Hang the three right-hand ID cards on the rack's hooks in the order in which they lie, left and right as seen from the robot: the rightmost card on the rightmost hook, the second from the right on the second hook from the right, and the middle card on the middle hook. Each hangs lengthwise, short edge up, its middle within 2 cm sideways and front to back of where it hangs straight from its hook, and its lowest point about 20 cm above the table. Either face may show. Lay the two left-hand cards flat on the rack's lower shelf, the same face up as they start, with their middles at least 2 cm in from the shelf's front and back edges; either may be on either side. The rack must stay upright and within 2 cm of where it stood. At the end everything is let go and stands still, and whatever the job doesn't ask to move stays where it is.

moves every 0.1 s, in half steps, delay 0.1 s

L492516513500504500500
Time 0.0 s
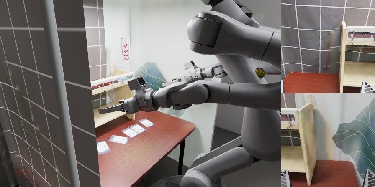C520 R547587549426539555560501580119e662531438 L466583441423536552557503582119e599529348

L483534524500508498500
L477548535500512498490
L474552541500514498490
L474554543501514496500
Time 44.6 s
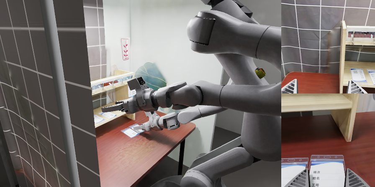C520 R496661532446550568578500562057e614573459 L466583441423536552557503582078e581522332

R500504500500500500495
R500504498500500500495e504506513
R502504498500500500495e505506511
R502504500500498500495
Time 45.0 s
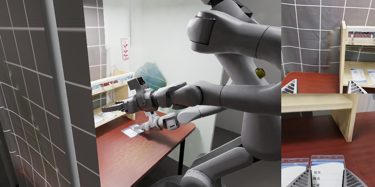C520 R496661531446550568578501562050e614573459 L466583441423536552557503582078e581522332

R502504500500498500495
R502504500500500500495
R502504500500500500495
R502506500
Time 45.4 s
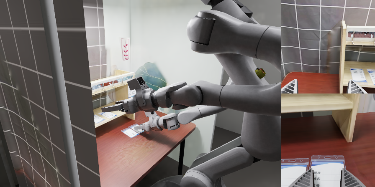C520 R496661531445549568578501563043e615574460 L466583441423536552557503582078e581522332

R502504500
R502504498
R502504498
R502506498
R502506498
R502506498
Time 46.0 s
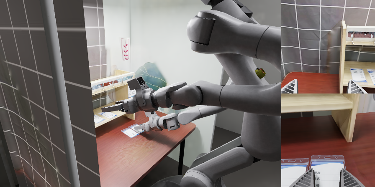C520 R496661532445549568578501563041e615574460 L466583441423536552557503582078e581522332

R502506498
R502506498
R502506498
R502506498
R502506498
R502506498
R502506498
R508506503
R513506508
R519506511
R523506511
R517502506
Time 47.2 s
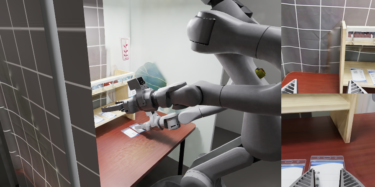C520 R497661533445549568578501563041e616574461 L466583441423536552557503582078e581522332

R510498501
R506486499498500498532
R504476499500500498532
R504486499500500500517
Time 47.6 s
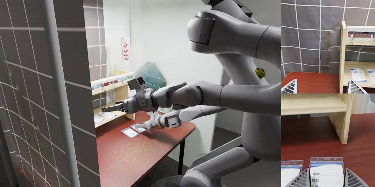C520 R499659534446550567578500563062e618574460 L466583441423536552557503582078e581522332

R503496496
hold
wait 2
R495504503
R491506509
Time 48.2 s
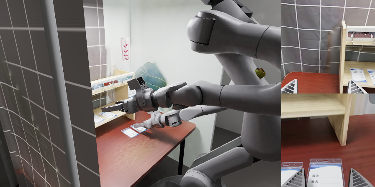C520 R499658534446550567578501563071e619574460 L466583441423536552557503582078e581522332

R486506516
R488502515
R488502513
R488504511
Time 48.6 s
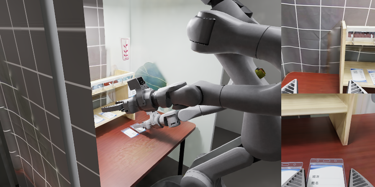C520 R497660535445550567578500563071e617574461 L466583441423536552557503582078e581522332

R490504513
R490502513
R493500509
R495502507
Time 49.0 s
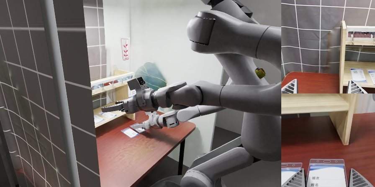C520 R496661536445550567578500563071e615575462 L466583441423536552557503582078e581522332

R495504505
R495502505
R497502506
R499502504
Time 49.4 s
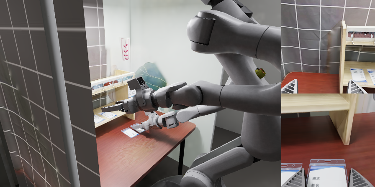C520 R496662536445550567578500563071e614575462 L466583441423536552557503582078e581522332

R499502504
R499502504
R499502504
R499502504
R499502504
R499502504
R499502504
R499500504
R499496504
R499496504
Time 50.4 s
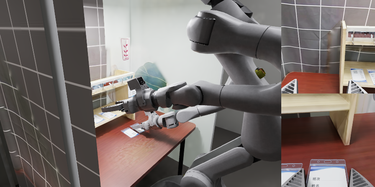C520 R495662536445550567578500563071e614575462 L466583441423536552557503582078e581522332

hold
R504502503
R504502503
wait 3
R502500500500502500495
R500500500500502500495
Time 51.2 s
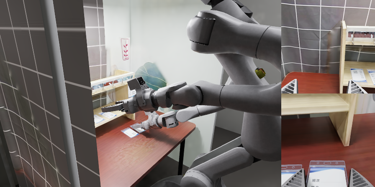C520 R495661537445550567578500563070e614575462 L466583441423536552557503582078e581522332

R498500500500500500495
R498500500500500500495
R498498500500500500495
R498498502500500500495
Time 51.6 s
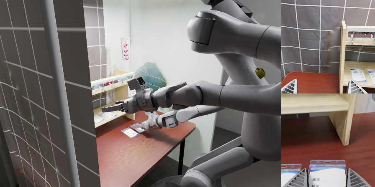C520 R496661537446550568578500562063e614575462 L466583441423536552557503582078e581522332

R498498500500500500495
R498498500500500500495
R498498500500500500509
R500498502
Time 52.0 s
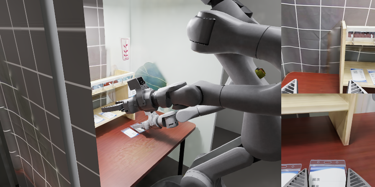C520 R496661537446550567578500562062e614575462 L466583441423536552557503582078e581522332

hold
hold
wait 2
R500478498507500505500
R501454496513500510500
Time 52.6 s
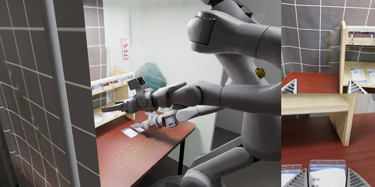C520 R495659538445548569578500562062e615575462 L466583441423536552557503582078e581522332

R500420484520496517500
R499394480525494522500
R497386477527492524500
R493386477527492524500
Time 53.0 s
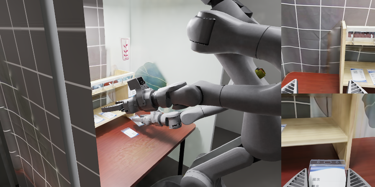C520 R494643535439531573577500564062e619574461 L466583441423536552557503582078e581522332

R491386477527490524500e520492487
R489386474525490524500e514492486
R489390474523492523500
R483384476525490526500
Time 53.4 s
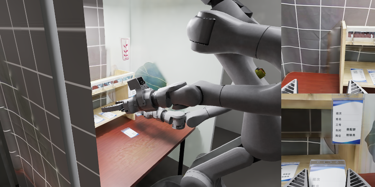C520 R492620531431507572572500569062e623573460 L466583441423536552557503582078e581522332

R478384481527490528500
R474384486527490528500e475508509
R471404492523490525500e465506505
R474426497515494520500
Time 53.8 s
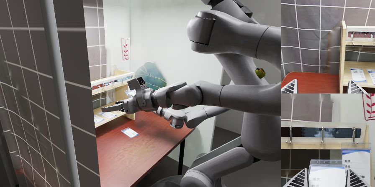C520 R488595529428479566568500574062e621575463 L466583441423536552557503582078e581522332

R478450501512496514500
R483464506509498511500
R490480503505498507500
R494490499e489498492
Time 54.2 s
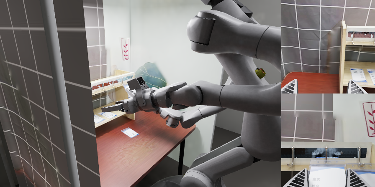C520 R485589530429470564567501575062e616576465 L466583441423536552557503582078e581522332

R498496498e493496489
R499500490
R499500490
R501500492
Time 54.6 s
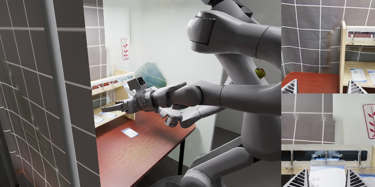C520 R484587531429469563567500575062e614576465 L466583441423536552557503582078e581522332

R501500492
R499500494
hold
hold
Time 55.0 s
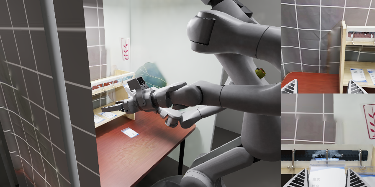C520 R484588530429469563566500575062e614576465 L466583441423536552557503582078e581522332

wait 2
R498502502
R493506505
R491506507
R495502509
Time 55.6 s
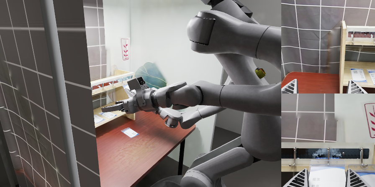C520 R484589529428469563566500575062e614576465 L466583441423536552557503582078e581522332

R497500508e487496490
R497502510e485496490
R497506504
R499506504
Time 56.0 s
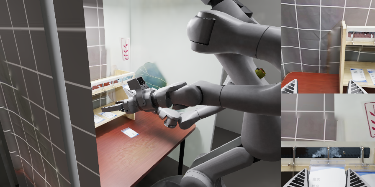C520 R483590530428469563566500575062e611576464 L466583441423536552557503582078e581522332

R499500508
R499498508
R499496508
R501496508
